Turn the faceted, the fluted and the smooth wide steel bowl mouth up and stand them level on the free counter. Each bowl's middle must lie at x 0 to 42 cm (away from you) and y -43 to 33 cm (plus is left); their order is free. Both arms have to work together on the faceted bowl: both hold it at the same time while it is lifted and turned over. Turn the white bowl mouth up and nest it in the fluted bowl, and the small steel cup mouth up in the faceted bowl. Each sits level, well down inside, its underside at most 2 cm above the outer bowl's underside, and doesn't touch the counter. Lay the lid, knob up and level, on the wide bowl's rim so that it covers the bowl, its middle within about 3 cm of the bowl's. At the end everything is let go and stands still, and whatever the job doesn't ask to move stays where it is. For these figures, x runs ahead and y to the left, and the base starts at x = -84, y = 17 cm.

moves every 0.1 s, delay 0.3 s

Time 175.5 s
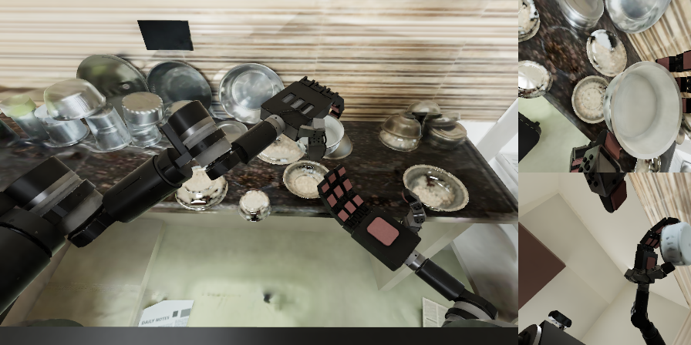C548 R579622344516455588404473504117e661643229 L536609378590543490499479402091e414605316 E500548

hold
R501501499 L501506501498500501500
R502501497 L501512502497499502500
R503500496 L501513503498499502500
R504500496 L502513503498500502500
R503500497 L501514503497500502500
R503501497 L501514503497500502500
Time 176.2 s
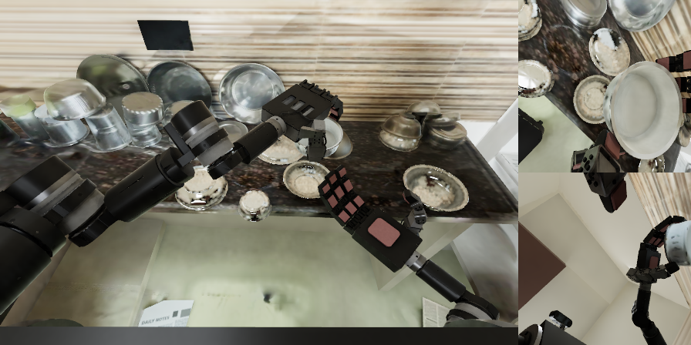C548 R580622344516455588404472504117e661643228 L536612379589544489500476403091e414605316 E500548

R503501497 L502514503498500502500
R503500497 L502512502498500502500
R503500496 L501513502498500502500
R503501496 L501513502
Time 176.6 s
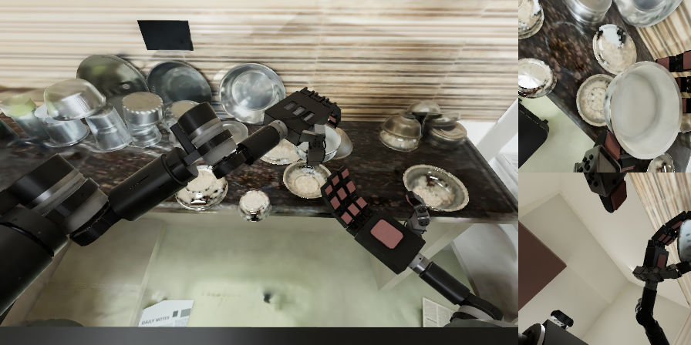C548 R581622342516455588404472504117e662642227 L537618380588547488501472404091e416604316 E500548

R503501497 L501514502498500501500
R504500497 L501515501
R504500496 L501514502498500502500
R503500496 L501514502
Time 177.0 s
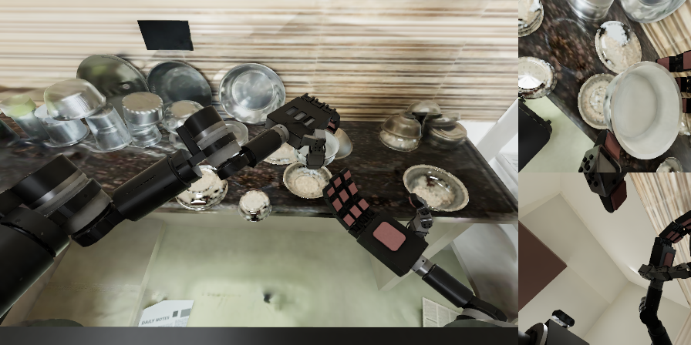C548 R582622341516455588404472504117e663641225 L537624381587548486502470405091e417604315 E500548

R503500496 L501513502499500501500e504505496
R503501497 L501514501498500501500
R502501498 L501514500
L500514500
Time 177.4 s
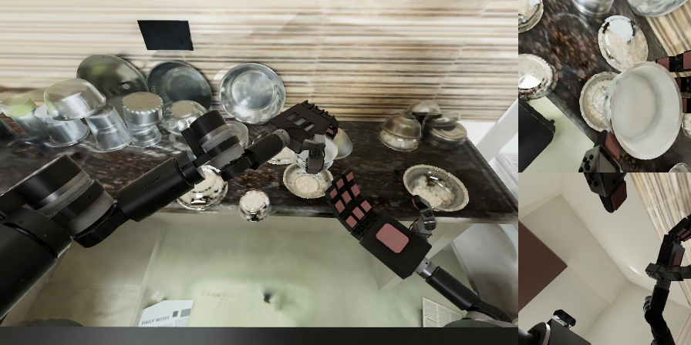C548 R584622339516455588404472504117e665640224 L537629382585550485502468405091e418604315 E500548

L500514500
L500514500
L500515500
L501515500
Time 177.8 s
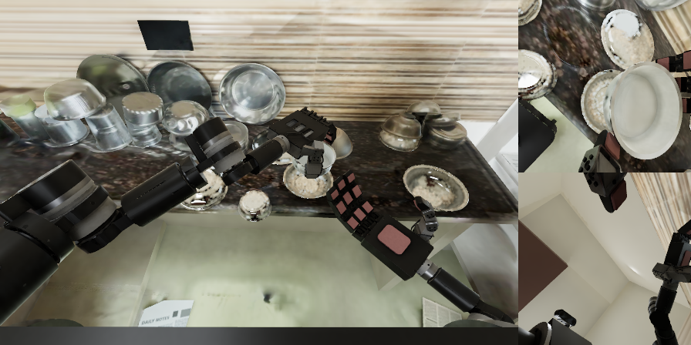C548 R585622339516455588404473504117e665639224 L538635382585550484503466406091e419607313 E500548

L501515500499500501500
L500513500
L500513500
L500514500e504511492
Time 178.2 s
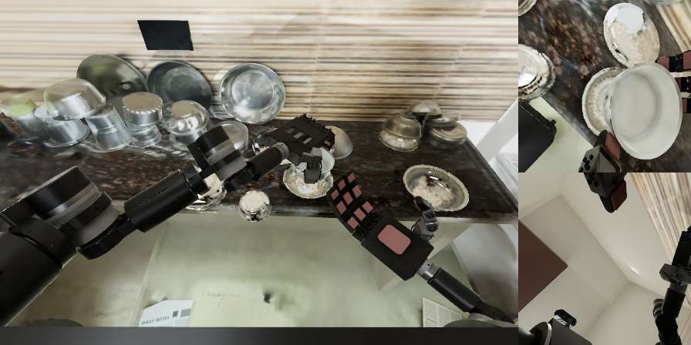C548 R585622339516455588404472504117e665639224 L538641382585550484503466406091e419610311 E500548

L500515500e504511491
L501515499
L500514499
L500509499
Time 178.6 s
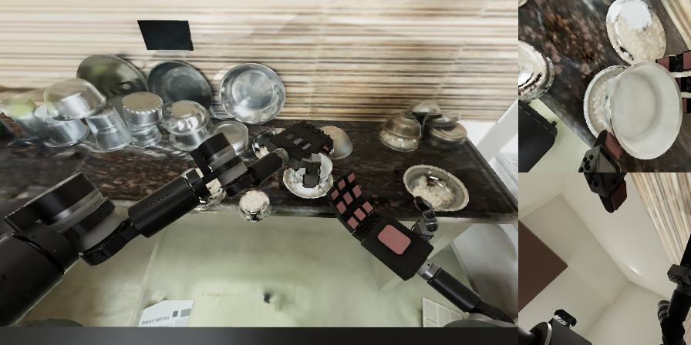C548 R585622339516455588404472504117e665639224 L538647383585551484503466406091e420612309 E500548

L500509500
L500512500
L500514499
L500514499
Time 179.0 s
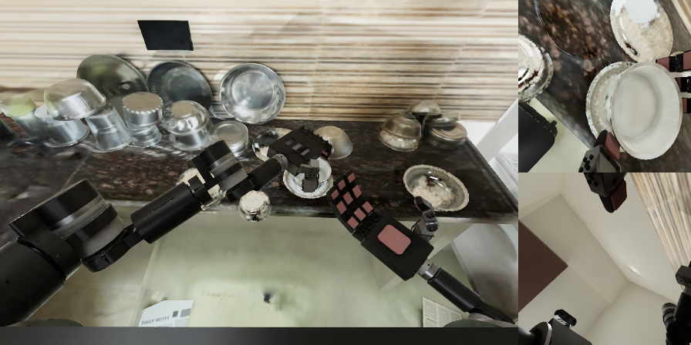C548 R585622339516455588404472504117e665639224 L538652382585551484503466406091e421615307 E500548

L500509500
L500505500
L499501498500500500513
L498500497500500500513
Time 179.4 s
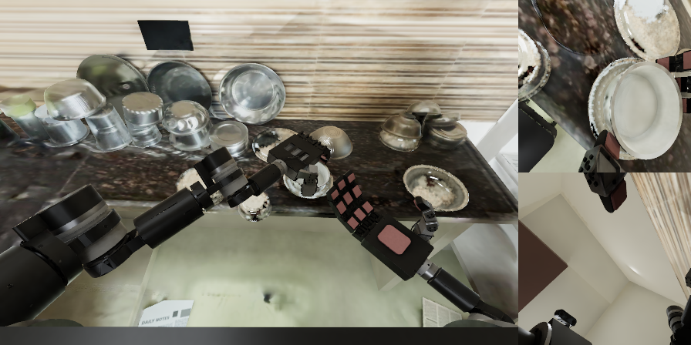C548 R585622339516455588404472504117e665639223 L538657382585551484503466406091e422616305 E500548

L496499495500500500518
L494498494500500500513
L495497495500500500505
L497496497
